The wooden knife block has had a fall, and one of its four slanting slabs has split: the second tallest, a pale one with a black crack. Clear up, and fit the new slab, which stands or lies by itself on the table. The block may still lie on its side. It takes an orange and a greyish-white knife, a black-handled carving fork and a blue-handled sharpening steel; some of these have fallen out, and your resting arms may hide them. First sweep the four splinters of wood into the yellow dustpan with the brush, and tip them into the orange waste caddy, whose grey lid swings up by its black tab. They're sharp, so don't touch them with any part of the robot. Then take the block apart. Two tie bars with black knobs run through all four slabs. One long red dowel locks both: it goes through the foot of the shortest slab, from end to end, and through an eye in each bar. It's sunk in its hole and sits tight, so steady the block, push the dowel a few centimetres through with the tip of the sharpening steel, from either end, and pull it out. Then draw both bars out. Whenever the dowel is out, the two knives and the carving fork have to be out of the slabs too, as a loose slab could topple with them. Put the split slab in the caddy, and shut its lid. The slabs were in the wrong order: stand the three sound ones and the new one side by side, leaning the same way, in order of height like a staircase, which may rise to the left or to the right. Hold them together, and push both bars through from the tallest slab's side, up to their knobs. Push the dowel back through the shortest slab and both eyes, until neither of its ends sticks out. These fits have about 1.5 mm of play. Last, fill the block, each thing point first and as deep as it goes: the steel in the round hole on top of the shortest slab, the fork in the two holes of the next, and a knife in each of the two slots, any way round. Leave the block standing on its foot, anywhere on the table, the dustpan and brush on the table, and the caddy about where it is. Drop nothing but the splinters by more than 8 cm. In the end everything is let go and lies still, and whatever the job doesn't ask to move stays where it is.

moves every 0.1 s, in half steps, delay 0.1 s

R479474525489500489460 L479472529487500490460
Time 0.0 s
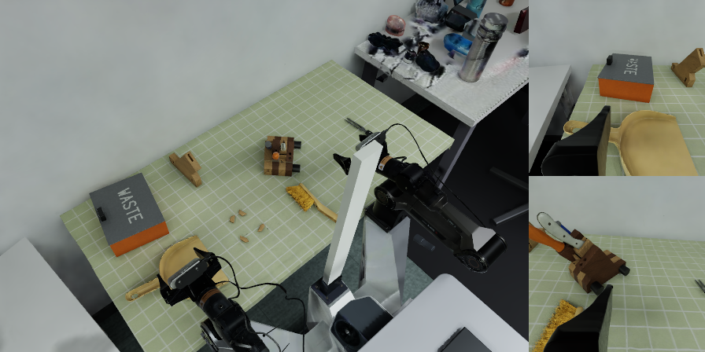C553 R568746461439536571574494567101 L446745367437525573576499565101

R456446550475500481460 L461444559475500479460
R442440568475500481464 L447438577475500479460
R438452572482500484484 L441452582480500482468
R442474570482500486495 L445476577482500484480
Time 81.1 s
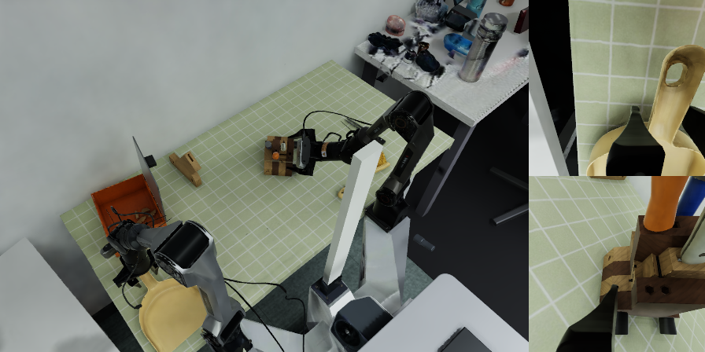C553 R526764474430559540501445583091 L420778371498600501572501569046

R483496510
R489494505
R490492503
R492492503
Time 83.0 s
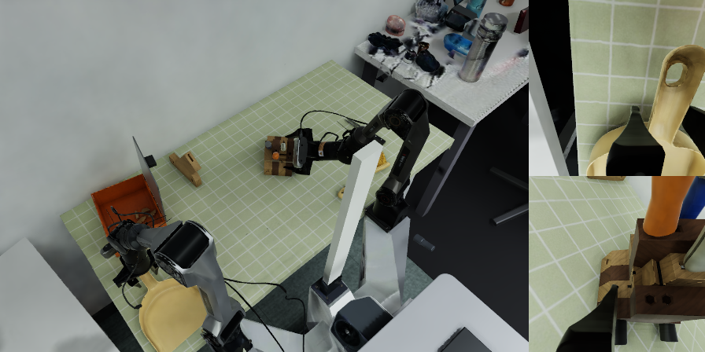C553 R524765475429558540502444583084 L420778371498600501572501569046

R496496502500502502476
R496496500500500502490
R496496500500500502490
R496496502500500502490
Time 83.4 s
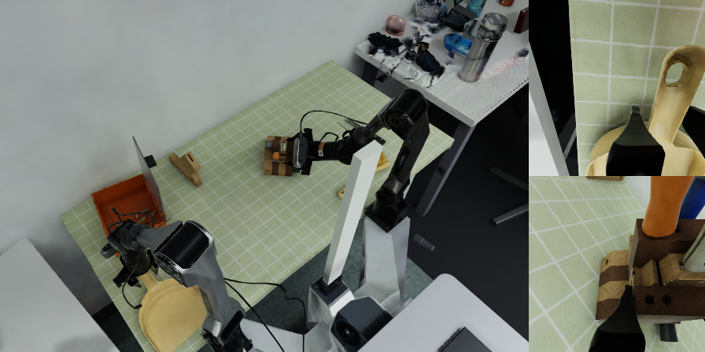C553 R524765475429558541502444583064 L420778371498600501572501569046

R496496502
R496496500
R496496500
R496496500
R496496500
R496496500
R496496500
R496496500
R496496500
R496496500
R496496500
R496496500
R498496500
R494468501
R490442499502498504490
R466444482502492504490
R438448469505484509490
R437450476508484513490
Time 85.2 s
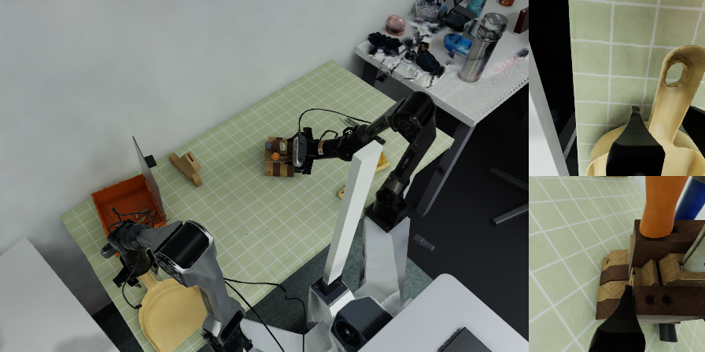C553 R523763473432563537497447585064 L420778371498600501572501569046

R428450472508482517490
R417452468508480517490
R428452474508484517490
R422450471506482519490
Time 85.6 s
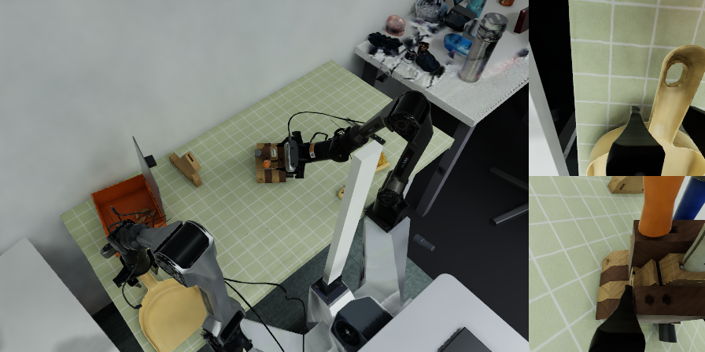C553 R515763467429564530488447584064 L420778371498600501572501569046

R416452468506482517490
R426450475506484517490
R421450465506482517490
R417450462504480518490
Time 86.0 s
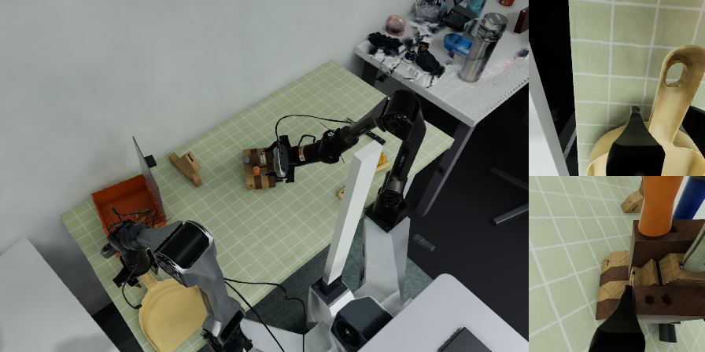C553 R507763462427564524481447583064 L420778371498600501572501569046

R426450469504484520490
R425450467504482520490
R430450468504482520490
R434450472504484518490
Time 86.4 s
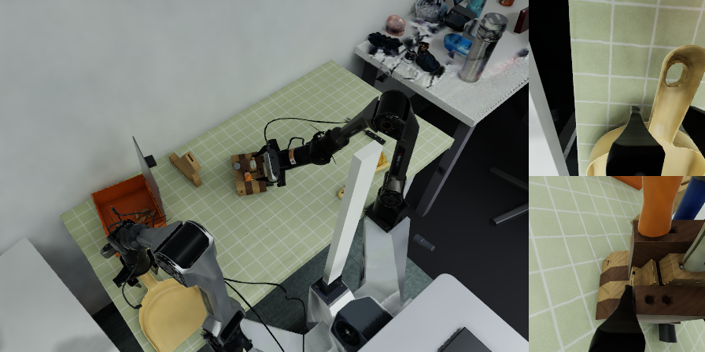C553 R498763458425564517474447581064 L420778371498600501572501569046

R445450475502488518490
R453450482502490518490
R462456488502494518490
R469464492504496518490
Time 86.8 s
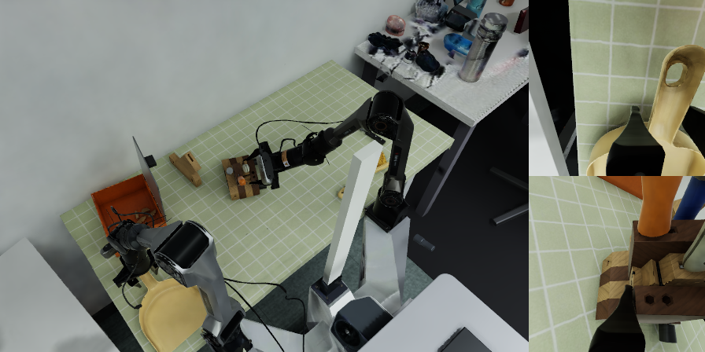C553 R493763455424564513470447580064 L420778371498600501572501569046

R473472493502496518490
R475476495502496518490
R477480497502498516490
R482484498502500514490
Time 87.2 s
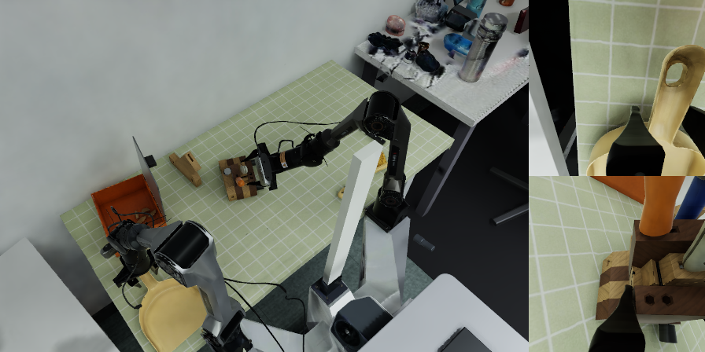C553 R491764454422561512470446579064 L420778371498600501572501569046

R486488498501500512490
R488492497501500512490
R490492497501500510490
R492492497501500508490
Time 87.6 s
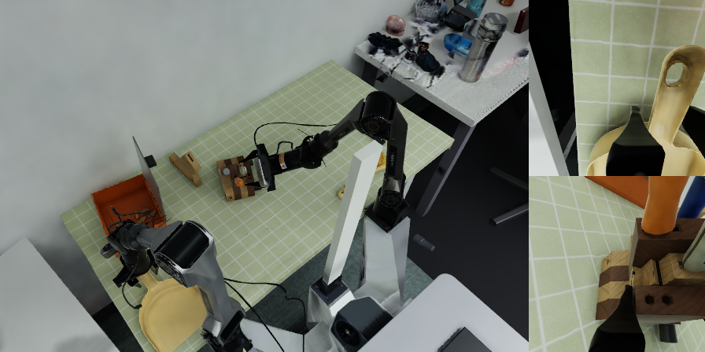C553 R490765454420559513471445578064 L420778371498600501572501569046

R494492497
R494490497
R494490497
R494490497
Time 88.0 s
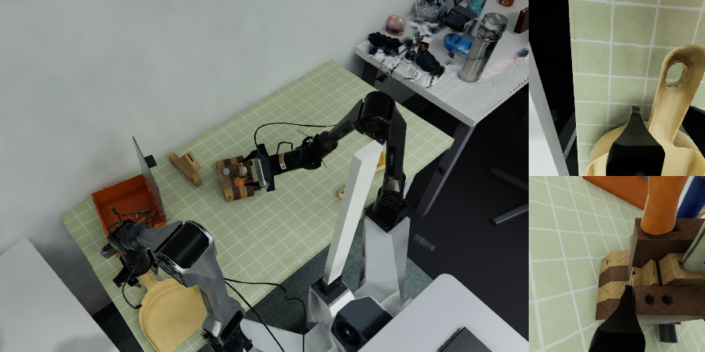C553 R490765454420558513472445579064 L420778371498600501572501569046

R494492497
R494492497
R496492497
R496492497
R496492497
R496492497
R496492497
R496492497
R496492497 L500472500
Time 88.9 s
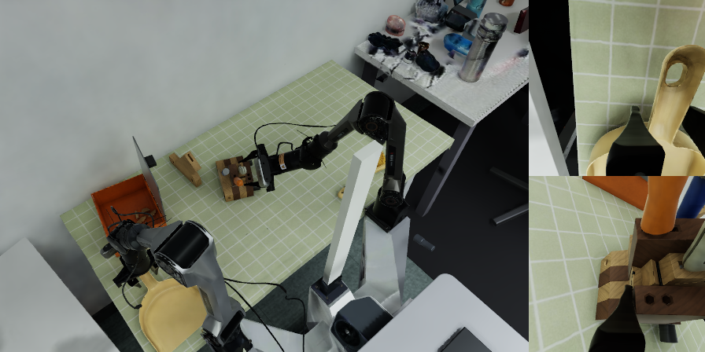C553 R490765454420558513473445579064 L420778371498600501572501569046

R496492497 L500444500
R496492498 L520422514510496501500
R496492498 L539412523518492502500
R496492498 L557430539526488497500
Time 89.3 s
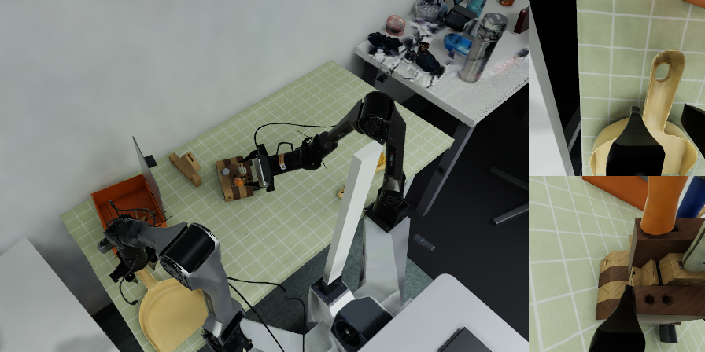C553 R490765454419558513473445579064 L419771372496600503572500569046

R496492498 L567448556531484490500
R496492498 L570466558531484486500
R498492498 L576472559528484482500
R498494498 L576474559528482480500
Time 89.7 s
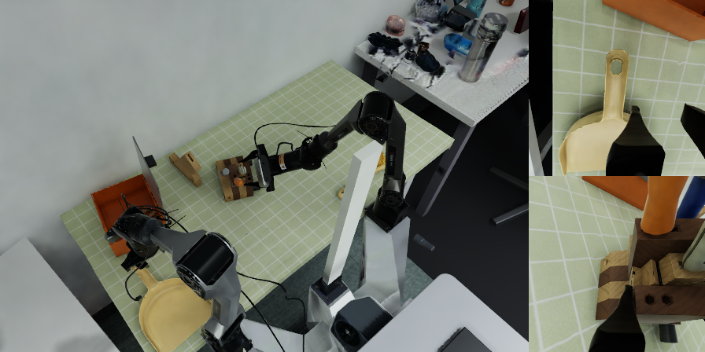C553 R490765454419558513473445579064 L428763380498598518567488573046

R496494498 L571474556528484478500
R496492498 L571474556527482477500
R498492498 L575472557527482475500
R498494498 L569474552523484477500
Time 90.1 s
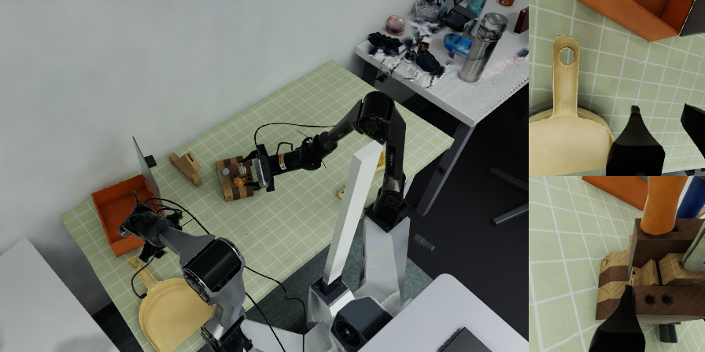C553 R490765454419558513473444579064 L439760389507595531558471576046

R498494498 L567470554523484475500
R498492498 L567468556525482471500
R498492498 L560470549523484473500
R498494498 L562468549521484471500
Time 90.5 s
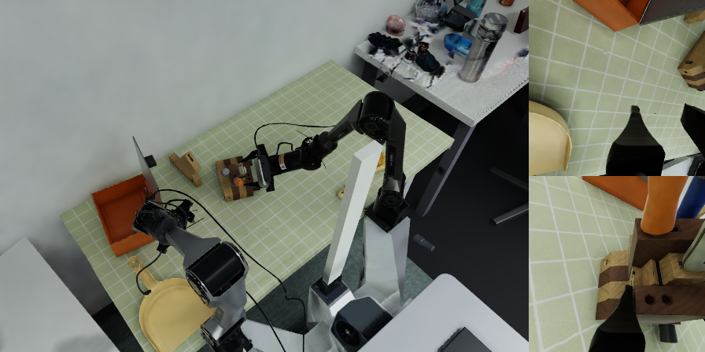C553 R490765454419558513473444579064 L449757398516589543546455576046

R498494498 L567466552520482469500
R498494498 L556470544517484474500
R498492498 L558468545518484468500
R498492498 L562464547518482464500
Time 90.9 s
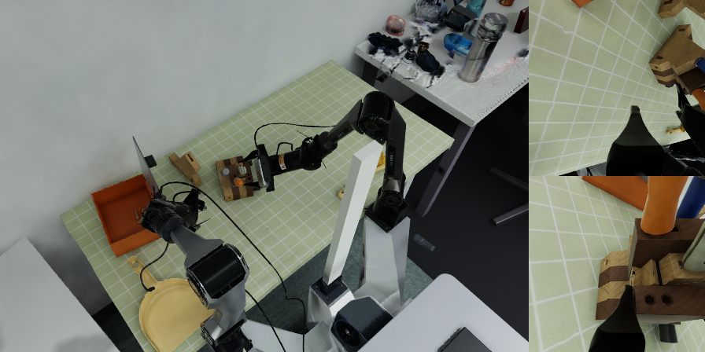C553 R490765454419558513473444579064 L458753405525582552532442575046

R498494498 L551470538514486470500
R498494498 L553470540512484466500
R498494498 L553468542512484462500
R498494498 L545476535508486469500
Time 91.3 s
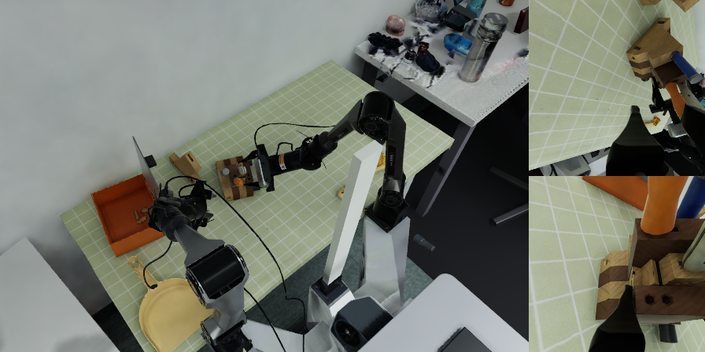C553 R490765454419558513473444579064 L466749412534573560516433572046

R498494498 L540480533504486467500
R498494498 L538486534502488468500
R498494498 L538486534502488468500
R498494498 L527488525503490477500
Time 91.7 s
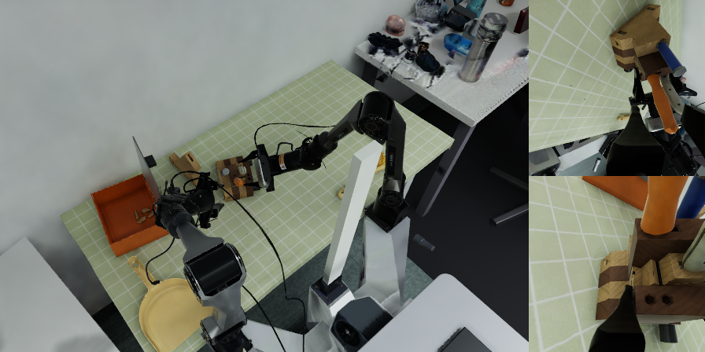C553 R490765454419558513473444579064 L474746418541564565498429571046

R498494498 L519494524502492480500
R498494498 L515502520498494482500
R498494498 L515506520496494480500
R498494498 L513502521498494484500
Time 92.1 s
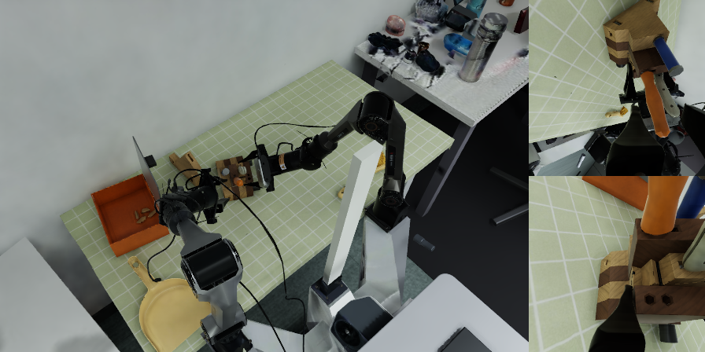C553 R490765454419558513473444579064 L476746421544561566489431571046

R498494498 L513498521498494484500
R498494498 L513498521498494486500
R498496500 L511498521498494486500
R498496502 L508496517501496488500
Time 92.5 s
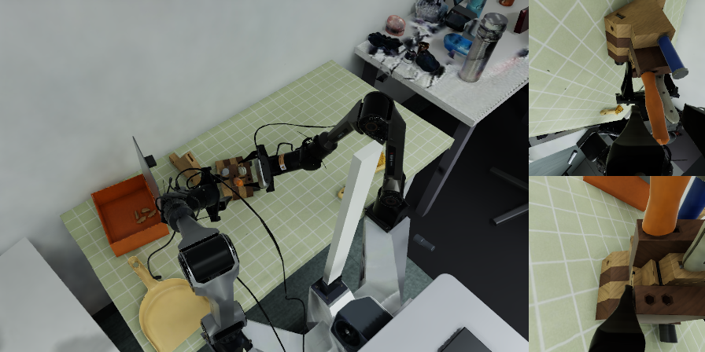C553 R490765454419558513473444579064 L477747423546560566484433572046

R498496502 L507496511501498492500
R498494502 L507494507501498494500
R498496502 L507492505
R498496502 L505492505
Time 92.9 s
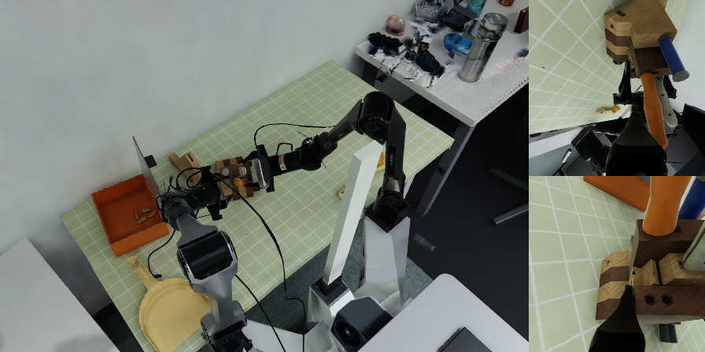C553 R490765454419558513473444579064 L478748425546559566480434572046

R498496502 L505494505
R498496502 L504494503
R498496502 L504494503
R498496502 L506494503
R498496502 L506494503
R498496502 L506494503
R498496502 L504494503
R498496502 L504494503
R498496502 L504494503
R498496502 L504496502
R498496502 L504496502
R498496502 L504496502
R498496502 L504496502
R498496502 L504496502
R498496502 L504496502
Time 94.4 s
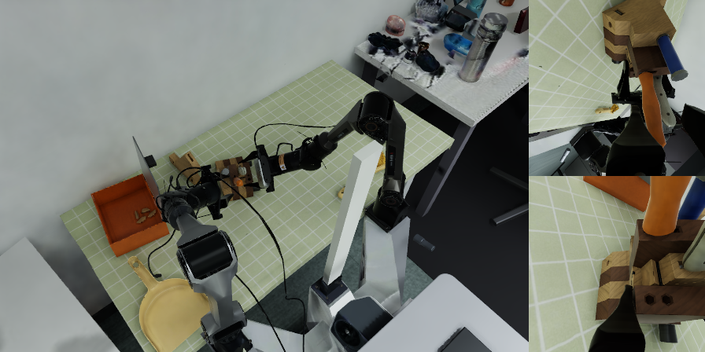C553 R490765454419558513473444579064 L478747425547558567479434572046

hold
hold
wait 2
L507508511500504500500
L513516521
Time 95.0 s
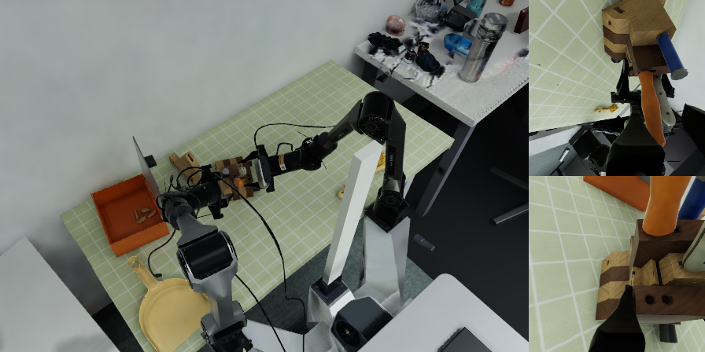C553 R490765454419558513473444579064 L478747425547558567479434572046

L511516521
L509516521
L508514519
L508514519
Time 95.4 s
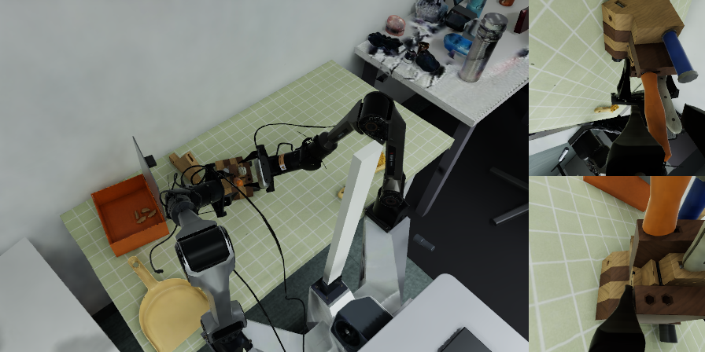C553 R490765454419558513473444579064 L481750429549558566479435573046

L504510514
L503510512
L503510512
L506512513
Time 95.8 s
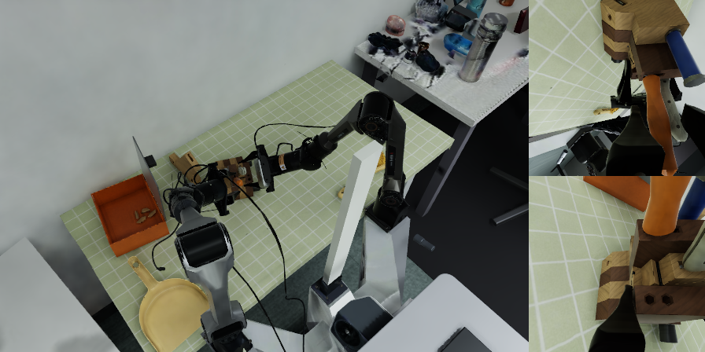C553 R490765454419558513473444579064 L482751430549558566479435573046

L506512513
L503508510
L501504506
L498502504
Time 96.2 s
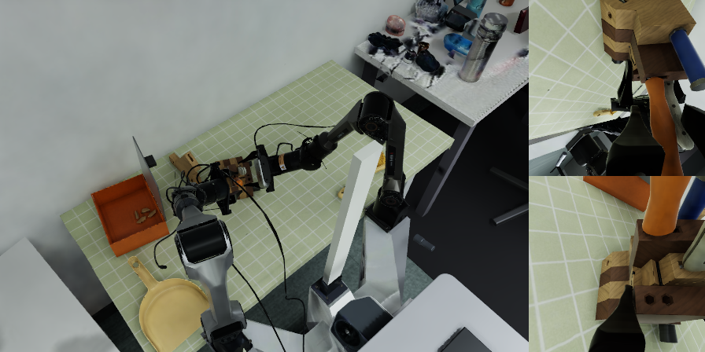C553 R490765454419558513473444579064 L484752432548558566479435573046

L497502504
L496502502
hold
hold
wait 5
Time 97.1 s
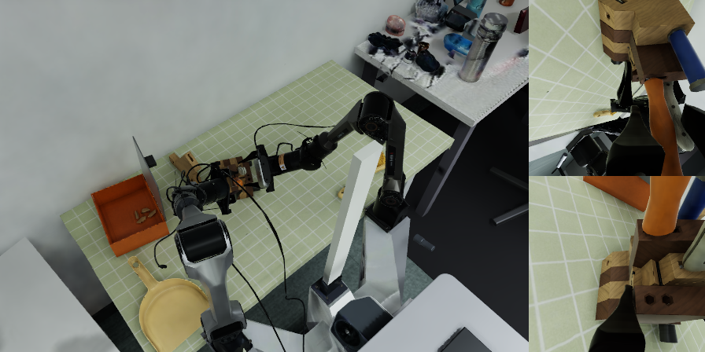C553 R490765454419558513473444579064 L483753432548558566480434572046

hold
hold
L500500500500502500466
L500500500500502500466
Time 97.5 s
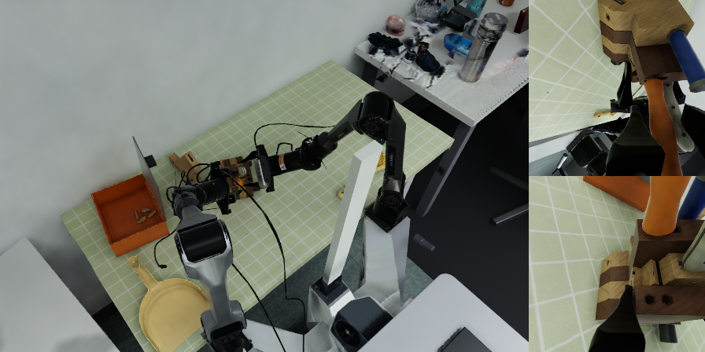C553 R490765454419558513473444579064 L483753432548558566480434572040

L500500500500502500479
L502500498498502500491
L502500498498502500491
L502500498498502500491
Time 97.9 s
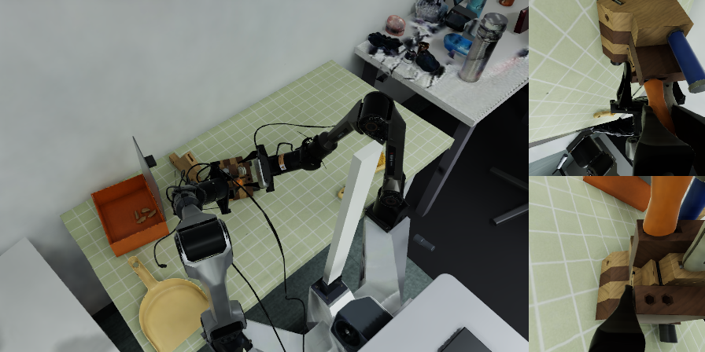C553 R489765454419558513473444578064 L483753433548558566481434572022

hold
hold
hold
hold
L506478481
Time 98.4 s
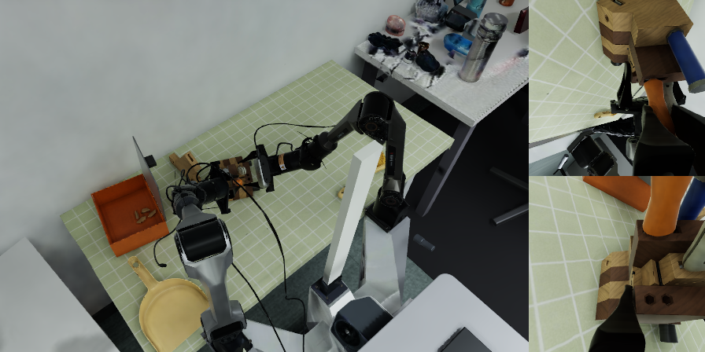C553 R489765454419557513473444578064 L483753433548558566481434573022

L512458464
L516438450
L517432442
L517432440
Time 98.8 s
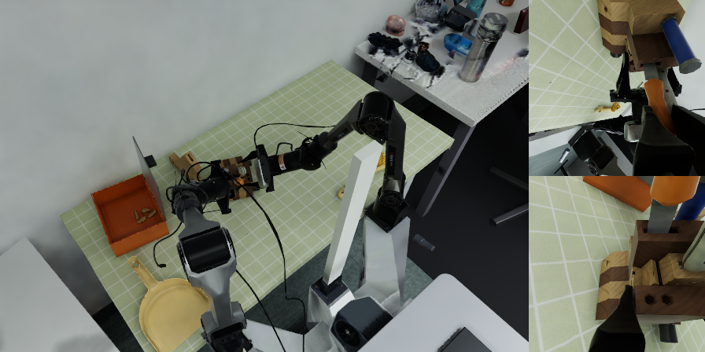C553 R489764454419557513473444578064 L484745427548558565482434573022

L517434442
L516442448
L515450454
L510464467
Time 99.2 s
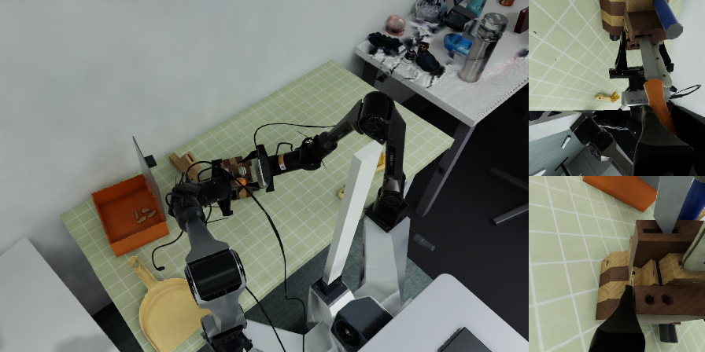C553 R489764454419557513473444578064 L486736420549558565481434573022

L507472477
L504480483
L503486488504500503490
L503496473512502517490
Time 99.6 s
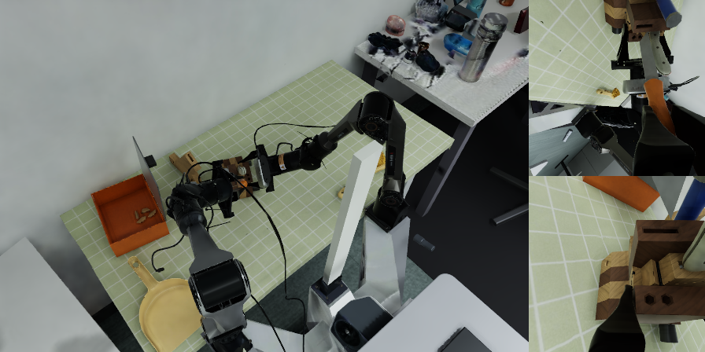C553 R489764454419557513473444578064 L487733417549559564481435574022

L503504459518504532490
L496522452519506544490
L492534455518508550490
L487546459516510552490
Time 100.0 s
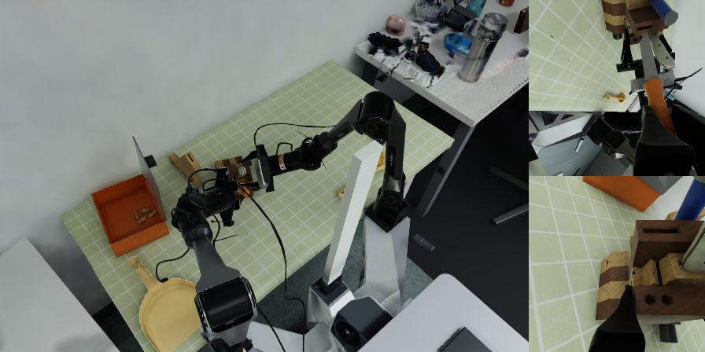C553 R489764454419557513473444578064 L487735411542561567493428569022

L485550462514510553490
L480554464511510553490
L476554467511512553490
L474554469509512553490
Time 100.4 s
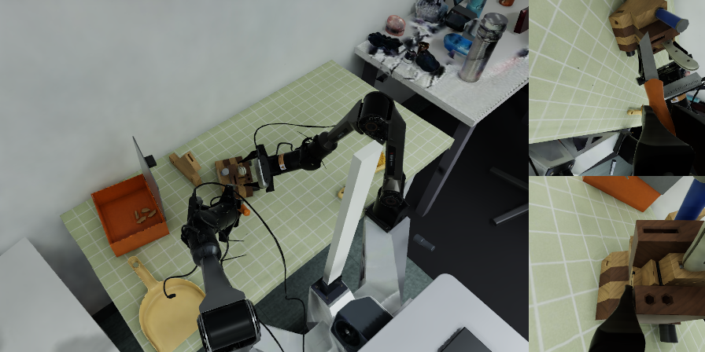C553 R489764454419557513473444578064 L484743405529567569518426565022

L472552471509514553490
L471550475509516553490
L471548475509516553490
L471544479509518553490
